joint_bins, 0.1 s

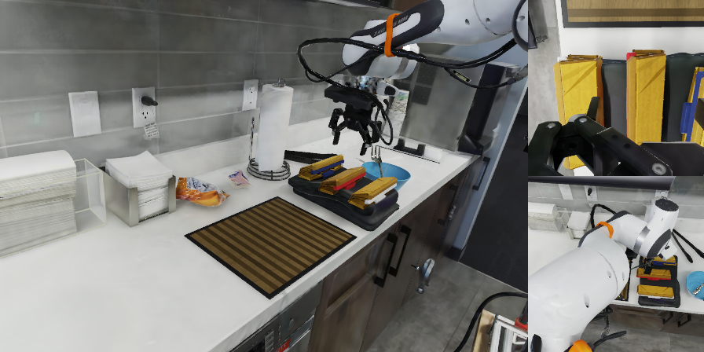R joints -14 15 -18 -103 8 118 62, 549 -309 211, 2 4 -100, 99 -13 2, 88. Camera 181 638 538, 52 -75 -41, -79 -60 11

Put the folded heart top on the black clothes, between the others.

128 128 128 128 129 128 127 255
